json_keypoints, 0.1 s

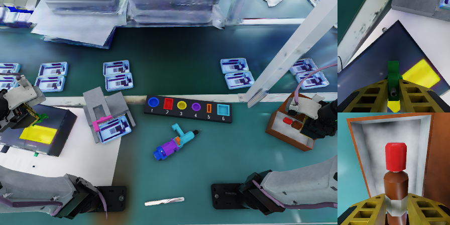R 196 -446 69, -1 -2 -100, 83 -56 0, 24. L 231 410 113, 17 -20 -96, -79 -61 -1, 12. Camera 22 2 590, 41 -1 -91, -2 -100 0
{"right": {"points": [197.0, -444.0, 188.5, 178.2, -433.7, 68.4, 214.4, -458.1, 68.6]}, "left": {"points": [210.4, 434.2, 228.3, 218.5, 400.2, 112.4, 243.4, 419.6, 112.8]}}

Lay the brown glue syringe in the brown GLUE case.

{"right": {"points": [198.5, -440.3, 173.4, 186.4, -434.8, 53.4, 209.4, -450.0, 53.5]}, "left": {"points": [208.3, 432.9, 213.7, 221.3, 402.7, 97.8, 237.2, 415.0, 98.1]}}
